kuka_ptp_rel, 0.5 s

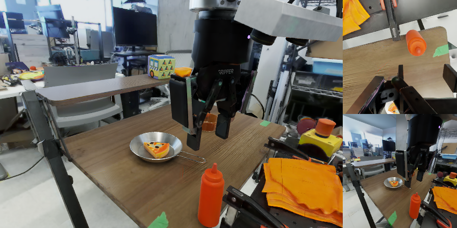R joints 28 -1 -3 -150 -2 149 38, 389 185 150, -1 0 -100, 20 98 0, 60. Camera 262 423 293, 61 -70 -38, -74 -67 6

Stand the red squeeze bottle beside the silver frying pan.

PTP_REL {A1 0.25, A2 -0.96, A3 0.54, A4 -1.05, A5 -0.02, A6 0.07, A7 0.81}
GRIP(59.8)
